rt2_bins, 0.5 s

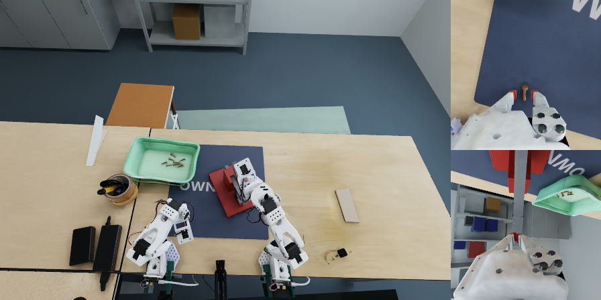R 203 -52 200, 73 43 -53, -52 85 -2, 0. L 116 130 35, 2 1 -100, 33 -94 0, 20. Camera -103 -3 871, 52 -1 -85, 2 -100 2

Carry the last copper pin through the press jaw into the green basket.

0 128 128 128 128 128 128 255 128 127 117 129 129 121 211
